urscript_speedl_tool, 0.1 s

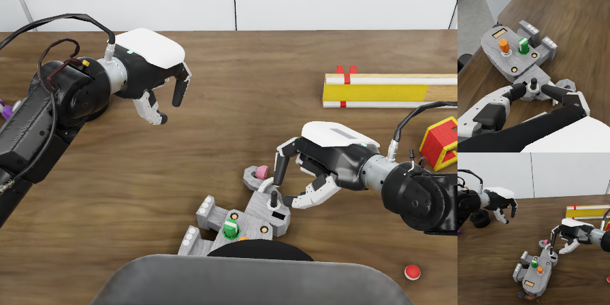R 34 786 416, -69 68 -26, -37 -2 93, 22, tips -5 122 181, -4 161 177, -14 122 115, -33 124 111, -52 127 109. L -134 744 537, 15 98 -13, 55 3 84, 22, tips 9 122 179, 7 163 175, 17 123 114, 36 124 110, 55 127 108. Camera 864, -5 85 52, 100 6 0

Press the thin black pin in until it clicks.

speedl(in_tool([-0.062, 0.058, -0.121, 0.00, 0.00, 0.00]), a=5) # right
rq_move(185) # right
set_thumb([0.000, 0.000, 0.000]) # right
set_index([0.000, 0.000, 0.000]) # right
set_middle([0.000, 0.000, 0.000]) # right
set_ring([0.000, 0.000, 0.000]) # right
set_little([0.000, 0.000, 0.000]) # right
speedl(in_tool([-0.096, 0.022, 0.079, -0.02, -0.49, 0.04]), a=5) # left
rq_move(96) # left
set_thumb([0.000, -0.091, 0.020]) # left
set_index([0.001, 0.070, 0.012]) # left
set_middle([0.000, 0.000, 0.000]) # left
set_ring([0.000, 0.000, 0.000]) # left
set_little([0.000, 0.000, 0.000]) # left
